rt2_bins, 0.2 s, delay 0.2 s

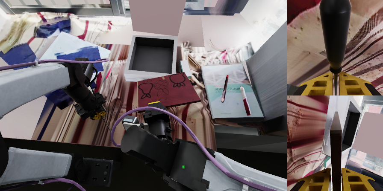R 208 -10 139, 86 15 -49, 46 20 86, 8. L 200 201 33, -18 -17 -97, 64 -76 1, 3. Camera 54 -5 571, 41 7 -91, 8 -100 -4

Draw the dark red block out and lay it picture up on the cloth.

0 135 119 143 116 109 122 255 128 128 128 128 128 128 255
